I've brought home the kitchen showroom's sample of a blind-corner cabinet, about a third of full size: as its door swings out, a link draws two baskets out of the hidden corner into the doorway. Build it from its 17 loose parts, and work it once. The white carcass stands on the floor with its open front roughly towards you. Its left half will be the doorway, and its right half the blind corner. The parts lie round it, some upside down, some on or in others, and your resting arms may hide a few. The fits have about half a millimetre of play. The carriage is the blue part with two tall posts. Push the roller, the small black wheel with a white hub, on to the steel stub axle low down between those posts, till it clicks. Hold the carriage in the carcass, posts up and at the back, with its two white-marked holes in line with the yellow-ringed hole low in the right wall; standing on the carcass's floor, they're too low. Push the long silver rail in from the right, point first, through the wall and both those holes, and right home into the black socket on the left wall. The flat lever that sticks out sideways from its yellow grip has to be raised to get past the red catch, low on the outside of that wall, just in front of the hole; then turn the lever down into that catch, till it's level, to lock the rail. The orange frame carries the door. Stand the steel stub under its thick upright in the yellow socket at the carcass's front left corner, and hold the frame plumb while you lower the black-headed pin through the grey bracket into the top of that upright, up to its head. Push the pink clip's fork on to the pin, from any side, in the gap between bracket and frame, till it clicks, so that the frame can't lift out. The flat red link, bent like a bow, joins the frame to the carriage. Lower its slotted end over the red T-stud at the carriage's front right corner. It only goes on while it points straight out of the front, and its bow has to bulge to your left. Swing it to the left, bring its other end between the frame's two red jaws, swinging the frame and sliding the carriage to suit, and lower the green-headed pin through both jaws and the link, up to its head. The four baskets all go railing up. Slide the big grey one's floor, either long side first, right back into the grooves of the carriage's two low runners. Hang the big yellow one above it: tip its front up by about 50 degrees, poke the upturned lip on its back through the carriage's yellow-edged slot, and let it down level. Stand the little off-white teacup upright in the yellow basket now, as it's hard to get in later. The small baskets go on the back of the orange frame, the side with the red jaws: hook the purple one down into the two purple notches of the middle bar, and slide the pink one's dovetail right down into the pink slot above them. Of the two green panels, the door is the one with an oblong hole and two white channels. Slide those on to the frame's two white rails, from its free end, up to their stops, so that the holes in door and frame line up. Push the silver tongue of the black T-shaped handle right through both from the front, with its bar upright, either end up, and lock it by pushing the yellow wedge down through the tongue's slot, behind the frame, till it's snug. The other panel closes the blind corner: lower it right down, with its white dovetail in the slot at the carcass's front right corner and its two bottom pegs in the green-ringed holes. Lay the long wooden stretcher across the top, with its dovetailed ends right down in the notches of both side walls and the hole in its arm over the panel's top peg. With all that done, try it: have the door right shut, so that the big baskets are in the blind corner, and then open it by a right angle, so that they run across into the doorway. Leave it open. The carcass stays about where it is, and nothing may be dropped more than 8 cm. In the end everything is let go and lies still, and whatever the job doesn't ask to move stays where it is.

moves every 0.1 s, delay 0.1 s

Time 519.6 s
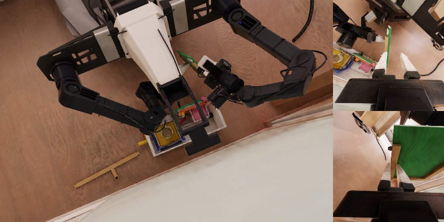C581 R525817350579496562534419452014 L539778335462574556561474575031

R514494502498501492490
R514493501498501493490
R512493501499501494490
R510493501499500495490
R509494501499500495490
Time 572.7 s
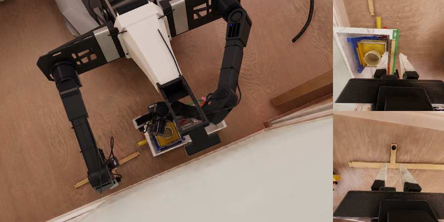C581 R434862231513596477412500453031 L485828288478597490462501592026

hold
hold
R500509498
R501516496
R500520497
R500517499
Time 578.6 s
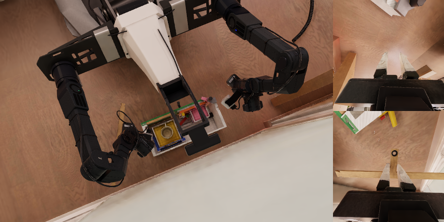C581 R454825268474597497493495400017 L573818325486597521425476561026

R509487509501490502490 L524508522504496496500
R512485513503488502490 L532510528506494493500
R515485515504485501490 L520507519505496495500
R517485517504482501490 L509504509503499498500
R519487519505480501490 L502502503
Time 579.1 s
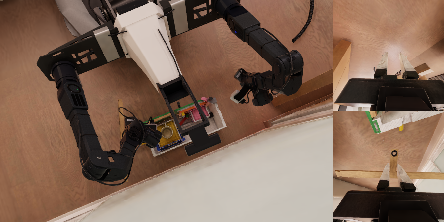C581 R459819273471596495513499401017 L582821333490596525419478555026

R520491518505479501490 L501501501
R521495516505480500490 L501501501
R521497515505480500490
R522498512506480499490
R522499510506480499490
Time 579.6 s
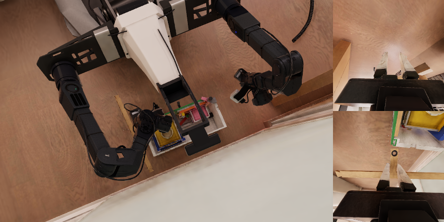C581 R468815280472596493546507412017 L582821333490596526420477555026

R521500507506482498490
R521502506506482497490
R520502505506482496490
R521502504506483496490
R520501503506483496490
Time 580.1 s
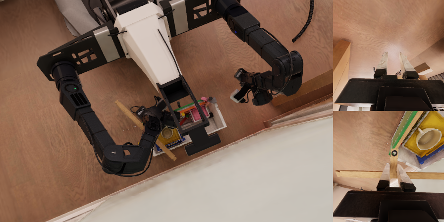C581 R478816284478597494574513434017 L582821333490596526420477555026

R520502502506483496490
R520501503507483495490
R520501503507483495490
R520501502507483495490
R519501502507483496490
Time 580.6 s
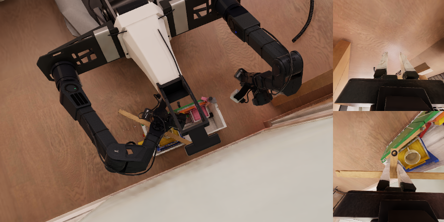C581 R487817285485599500592514463017 L582821333490596526420477555026

R519501501507484496490
R519501501507483496490
R519501501507483496490
R519502502508483497490
R519503502508483497490
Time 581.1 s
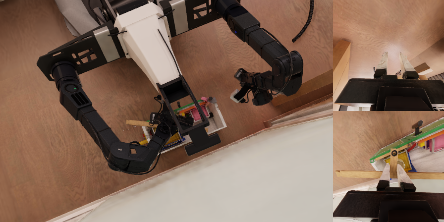C581 R496817287491599509599510494017 L582821333490596526420477555026

R519504501508483497490
R519507501507484497490
R517508501506486497490
R512507501504490498490
R508507501503493499490
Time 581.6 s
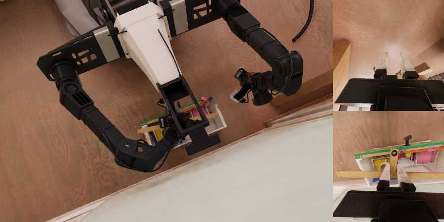C581 R505819288492598519597503523017 L582821333490596526420477555026

R507508500503494499490
R505508500502494500490
R504507499502495500490
R505506500502495499490
R505506499502496499490
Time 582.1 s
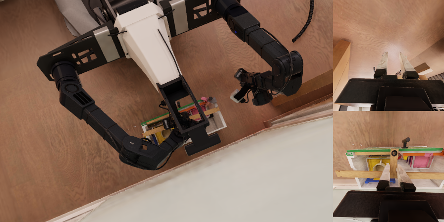C581 R508822289491597522594501534017 L582821333490596526420477555026

R504505499502496499490
R503504499501497500490
R501503499
hold
hold
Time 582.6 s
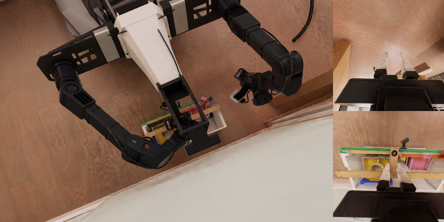C581 R510824290491597524593500538017 L582821333490596526420477555026

R500500497
R500500497
R500499498
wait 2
R500502500
R500505499
R500506499
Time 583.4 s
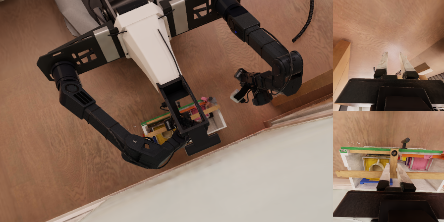C581 R510825289490597524592500539017 L582821333490596526420477555026

R501506498
R502506500501501499490
R502507500
R501505500
R500503501
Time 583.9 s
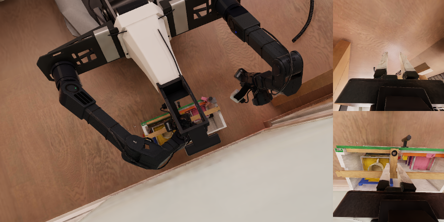C581 R510827288491597524593499538017 L582821333490596526420477555026

hold
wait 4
R500502501
R500503500
R500504500
R500503500
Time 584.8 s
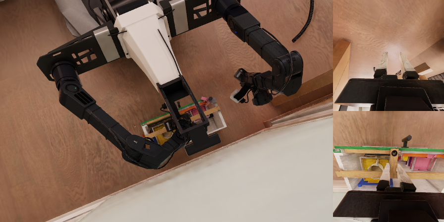C581 R510828288491597524593499538017 L582821333490596526420477555026

R500505501
R500507500
R499506500
R500507500
R500508500
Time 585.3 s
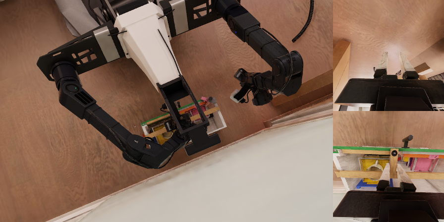C581 R510830289491597524593499538017 L582821333490596526420477555026

R500508500
R500505500
R500503500
R500500500
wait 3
R501500500500500500514
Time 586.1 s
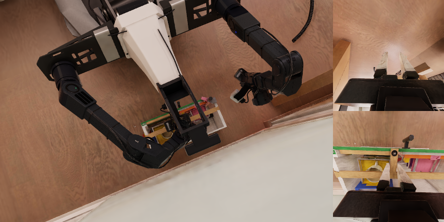C581 R510832289491596525593499538017 L582821333490596526420477555026

R501499500500500500510
R500499500500500500507
hold
R500494498
R501488496
